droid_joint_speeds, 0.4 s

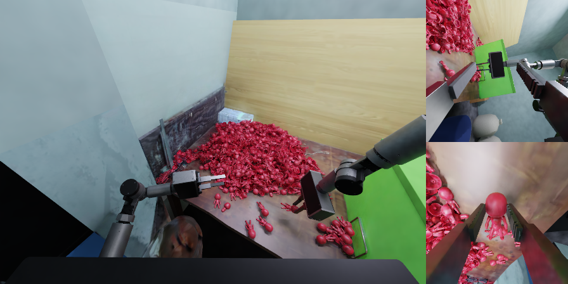R joints 23 87 -79 -104 -50 -6 -27, 459 -367 94, 11 12 -99, -97 23 -8, 29. L joints -93 -112 101 -103 -64 75 -7, 491 -32 244, 18 -98 2, -21 -2 98, 57. Torso joints 577. Base. Camera 141 0 720, 78 0 -63, 1 -100 0

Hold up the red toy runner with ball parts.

[0.13, 0.02, 0.00, -0.14, 0.10, -0.29, 0.28, 1.00, 0.00, 0.00, 0.00, 0.00, 0.00, 0.00, 0.00, 0.38, 0.000, 0.000, 0.000, 0.000]
